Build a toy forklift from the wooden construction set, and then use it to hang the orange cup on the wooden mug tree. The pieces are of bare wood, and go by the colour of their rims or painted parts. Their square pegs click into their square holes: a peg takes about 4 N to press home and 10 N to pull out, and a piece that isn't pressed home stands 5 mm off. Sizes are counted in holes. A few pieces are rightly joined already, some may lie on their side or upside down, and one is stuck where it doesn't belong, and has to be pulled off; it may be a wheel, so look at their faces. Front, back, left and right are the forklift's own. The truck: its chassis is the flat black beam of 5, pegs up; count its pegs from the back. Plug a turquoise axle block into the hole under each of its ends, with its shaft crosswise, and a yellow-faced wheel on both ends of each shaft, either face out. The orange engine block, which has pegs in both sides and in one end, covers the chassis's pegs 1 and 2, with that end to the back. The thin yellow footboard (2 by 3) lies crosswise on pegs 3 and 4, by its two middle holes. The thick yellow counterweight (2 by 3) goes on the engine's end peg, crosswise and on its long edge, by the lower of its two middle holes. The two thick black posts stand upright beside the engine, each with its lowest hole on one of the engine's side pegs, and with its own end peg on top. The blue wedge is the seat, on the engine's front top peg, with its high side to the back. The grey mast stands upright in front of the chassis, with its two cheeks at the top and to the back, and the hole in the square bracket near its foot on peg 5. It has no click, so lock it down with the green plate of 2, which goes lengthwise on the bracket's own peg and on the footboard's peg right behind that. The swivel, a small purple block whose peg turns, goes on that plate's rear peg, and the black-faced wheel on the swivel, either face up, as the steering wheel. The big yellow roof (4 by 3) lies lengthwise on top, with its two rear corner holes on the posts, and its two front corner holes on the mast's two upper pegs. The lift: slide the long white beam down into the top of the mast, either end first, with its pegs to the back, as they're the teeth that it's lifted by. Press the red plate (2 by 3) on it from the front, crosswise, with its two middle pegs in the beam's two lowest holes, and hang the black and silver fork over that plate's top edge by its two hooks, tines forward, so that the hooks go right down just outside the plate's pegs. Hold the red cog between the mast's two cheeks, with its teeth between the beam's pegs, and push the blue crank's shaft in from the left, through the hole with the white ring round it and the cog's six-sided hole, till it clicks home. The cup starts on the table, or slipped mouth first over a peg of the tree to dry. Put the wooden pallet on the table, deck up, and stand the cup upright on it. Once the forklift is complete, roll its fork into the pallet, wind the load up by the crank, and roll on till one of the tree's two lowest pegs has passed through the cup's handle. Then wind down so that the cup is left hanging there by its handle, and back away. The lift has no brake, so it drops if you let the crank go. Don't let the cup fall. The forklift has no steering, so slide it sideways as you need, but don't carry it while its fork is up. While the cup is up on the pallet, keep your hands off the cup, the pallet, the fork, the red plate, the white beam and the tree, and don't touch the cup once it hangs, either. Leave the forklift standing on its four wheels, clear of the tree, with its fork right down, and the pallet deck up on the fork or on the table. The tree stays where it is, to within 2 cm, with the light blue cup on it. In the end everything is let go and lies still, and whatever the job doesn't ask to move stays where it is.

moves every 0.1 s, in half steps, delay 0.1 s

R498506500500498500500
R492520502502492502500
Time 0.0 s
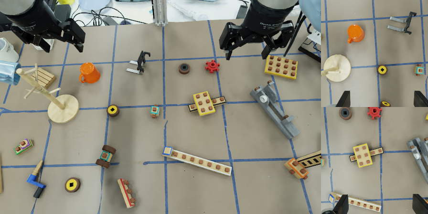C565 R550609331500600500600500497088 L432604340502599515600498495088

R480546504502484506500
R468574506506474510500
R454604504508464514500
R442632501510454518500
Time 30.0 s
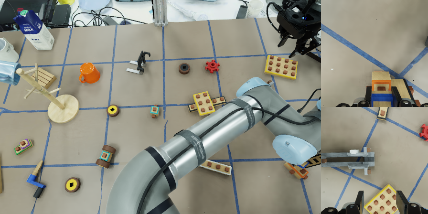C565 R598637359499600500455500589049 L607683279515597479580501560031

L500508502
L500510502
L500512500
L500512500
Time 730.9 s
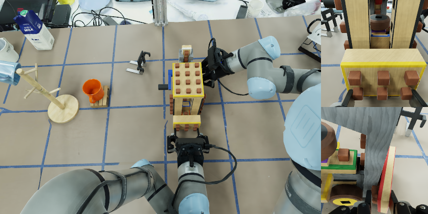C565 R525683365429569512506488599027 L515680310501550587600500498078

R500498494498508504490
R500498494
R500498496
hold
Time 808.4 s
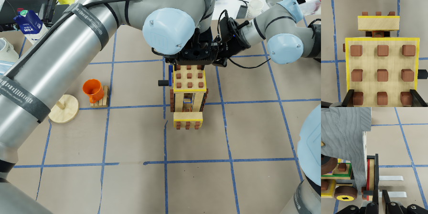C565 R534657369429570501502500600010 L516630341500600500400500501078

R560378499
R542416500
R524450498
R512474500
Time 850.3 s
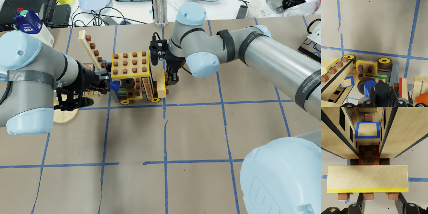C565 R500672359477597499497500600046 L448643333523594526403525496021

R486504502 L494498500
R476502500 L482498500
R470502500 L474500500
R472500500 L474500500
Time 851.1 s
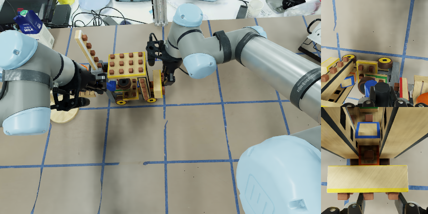C565 R496673359475597499496500600046 L444643333522594526403524496021

R476500500 L478500498
R478500500 L480500500
R478500500 L480500500
R478500500 L480500500
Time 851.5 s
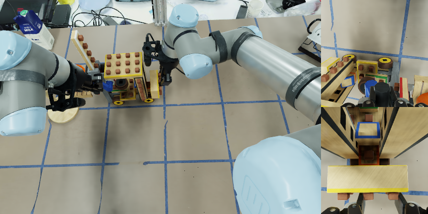C565 R493673358474597499496500600046 L441643333522594527403524496021

R480500500 L482500498
R484500500 L486500498
R486500498 L488500498
R486500498 L488502498
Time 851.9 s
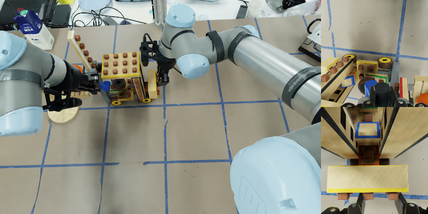C565 R491673358474597499496500600046 L439643333522594526403524496021

R486500498 L488502500
R486500498 L488500500
R486500500 L490500500
R488500500 L490500500
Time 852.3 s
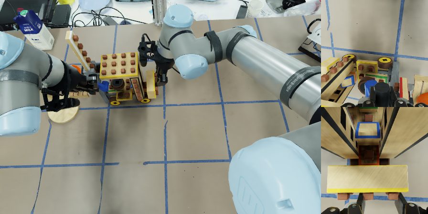C565 R489673358474597499496500600046 L438643333522594527403524496021

R488500500 L490500500
R488500500 L492500498
R490500500 L494500498
R492500500 L494502498
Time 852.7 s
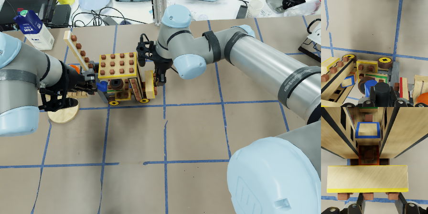C565 R488673358474597499496500600046 L437642333522594527403524496021

R492500500 L494502498
R492500498 L492502500
R490500498 L492502500
R490500498 L492500500
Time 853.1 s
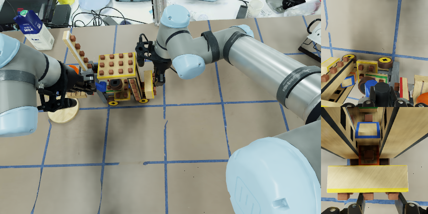C565 R487673358474597499496500600046 L436643333522594527403524496021

R490500500 L492500500
R492500500 L492500498
R494500500 L494502498
R496500500 L496502498
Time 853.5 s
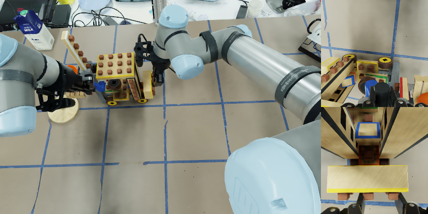C565 R486673358474597499496500600046 L435642333522594527403524496021

L498502500
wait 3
R496500500 L498502500
R494498498 L494502500
R490498498 L488502500
R486498498 L484502498
R484498498 L482502498
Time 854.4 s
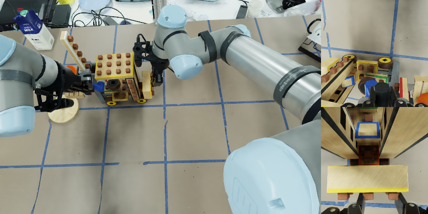C565 R485673358474597499496500600046 L434643333522594526403524496021

R482498498 L480502498
R484500498 L484502498
R484500500 L484502498
R486500500 L484502498
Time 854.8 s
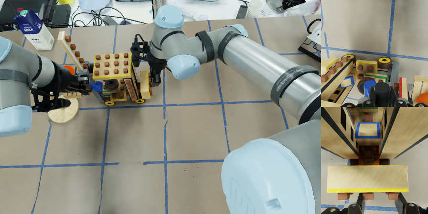C565 R483673358474597499496500600046 L432643333522594526403524496021

R486500500 L486502498
R488500500 L488502498
R490500498 L488502498
R490500498 L488502498
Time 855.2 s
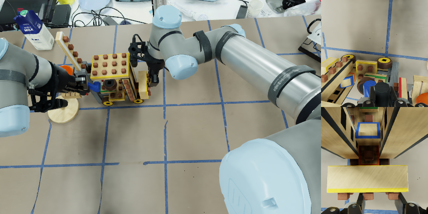C565 R482673358474597499496500600046 L430643333522594526403524496021

R490500498 L490502498
R490500498 L490500498
R490500500 L490500498
R494500500 L494500498
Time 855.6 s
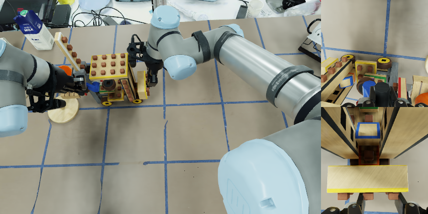C565 R481673358474597499496500600046 L429643333522594526403524496021

R494500500 L494500498
R494500500 L494500498
R494500498 L492500498
R494500498 L492500498
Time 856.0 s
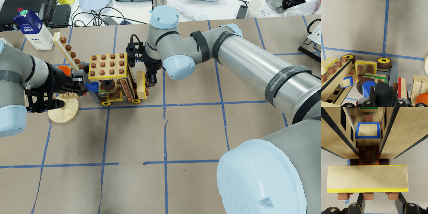C565 R480673358474597499496500600046 L428643333522594526403524496021

R494500498 L492500498
R494500500 L494500498
R494500500 L494500498
R494500500 L494500498
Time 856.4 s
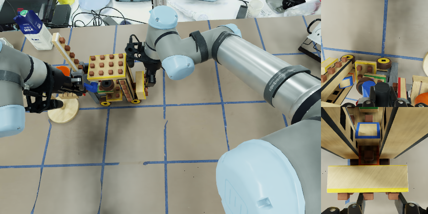C565 R479673358474597499496500600046 L427644332522594526403524496021

R494500500 L494500498
R494500500 L494500498
R496500500 L496500498
hold
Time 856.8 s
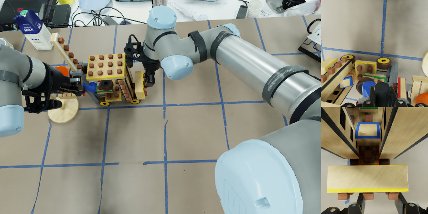C565 R478673358474597499496500600046 L426644332522594526403524496021

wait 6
R500498500 L496502500
R496498500 L492502500
R492498498 L484504500
R488498498 L480504500
R484498498 L476506500
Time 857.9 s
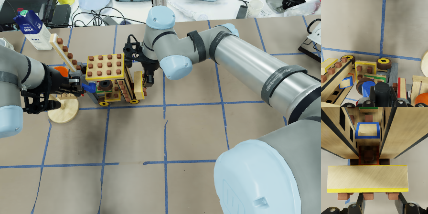C565 R477673358474597499496500600046 L425644332522594526403524496021

R482498498 L472506500
R482498500 L472508500
R482498500 L472508500
R484500500 L474508500
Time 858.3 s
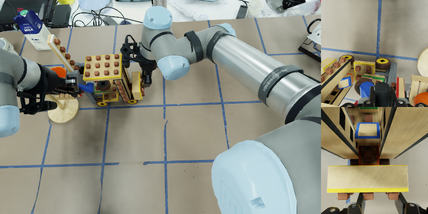C565 R475673358474597499496500600046 L422644332522594526403524496021

R486500500 L476506498
R490500500 L480508500
R494500500 L484512500
L486514500
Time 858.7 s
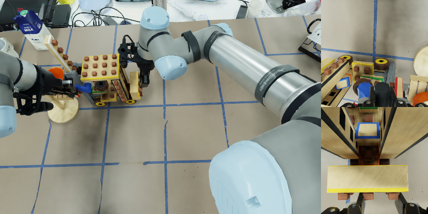C565 R473673358474597499496500600046 L419645332522594526403524496021

L486518500
L486522500
L486524500
L486528500
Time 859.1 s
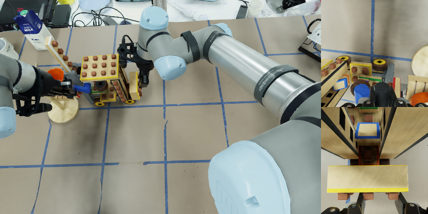C565 R473673358474597499496500600046 L418647332522594526403524496021

L488530500
L490534500
L492536500
L494538500
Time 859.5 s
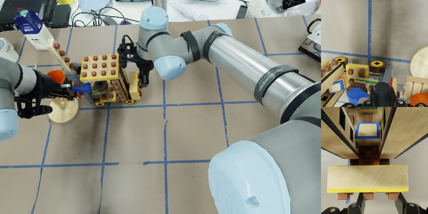C565 R473673358474597499496500600046 L417650332522594526403524496021

L496540500
L500540502
L504540502
L508540502
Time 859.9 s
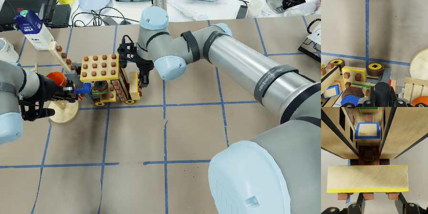C565 R473673358474597499496500600046 L416655332522594526403524496021

L514540502
L518540502
L522538502
L524536502
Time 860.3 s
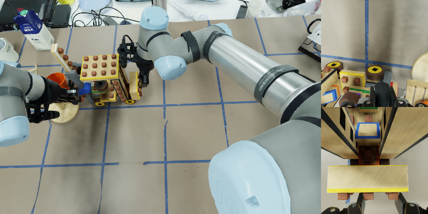C565 R473673358474597499496500600046 L417659332522594526403524496021

L528534502
L522524502
L524522502
L524518502
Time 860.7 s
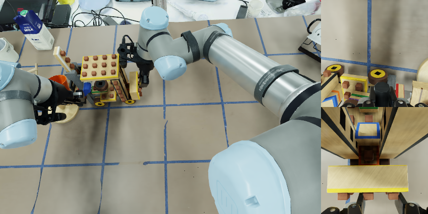C565 R473673358474597499496500600046 L420663332522594526403524496021

L520514502
L522514502
L522512502
L520510502
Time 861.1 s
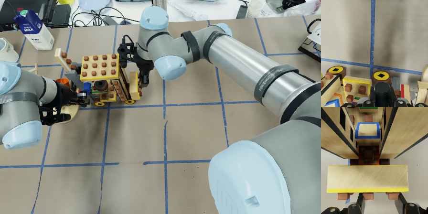C565 R473673358474597499496500600046 L423665332522594526403524496021

L520508502
L520508502
L520506502
L516506502
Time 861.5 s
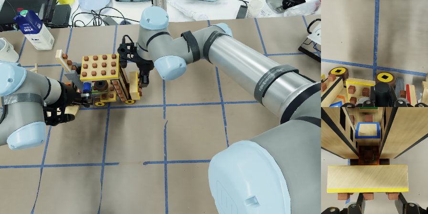C565 R473673358474597499496500600046 L425665332522594526403524496021

L516504502
L514504502
L512502502
L512502502
